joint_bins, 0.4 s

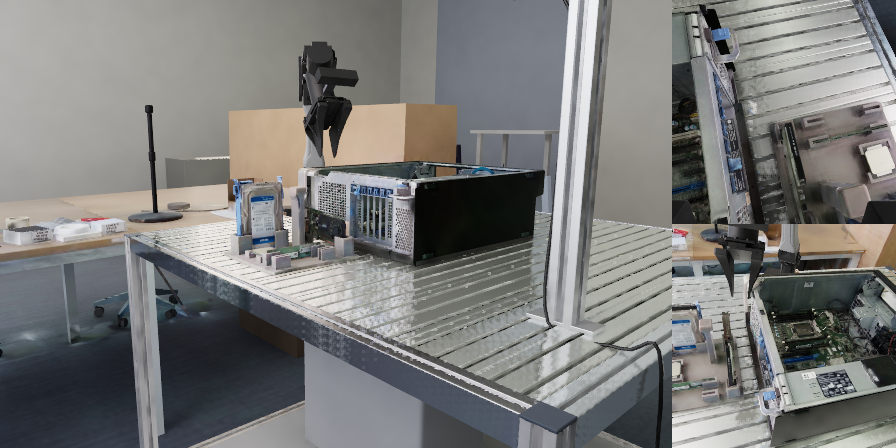R joints -3 108 109 -55 -10 -18, 454 -6 223, 58 14 -80, 29 -95 5, 32. Camera 1677 -135 283, -98 12 -18, 12 99 0

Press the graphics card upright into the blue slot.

126 177 180 108 118 105 110
